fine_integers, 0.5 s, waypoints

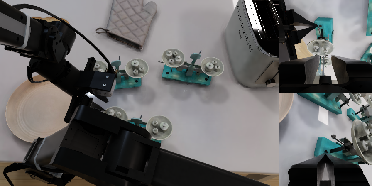R 240 76 32, 66 -52 -54, -5 -75 66, 0. L 276 82 146, -16 -55 -82, 97 -26 -1, 24. Camera 3 4 711, 47 -3 -88, -4 -100 1
23983,7637,3238,22720,2707,8741,0,27647,8164,14641,21430,16471,-6780,2427

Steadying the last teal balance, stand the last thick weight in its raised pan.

23776,7545,2955,22841,2642,8571,0,28400,16464,15070,20217,17607,-6503,5050
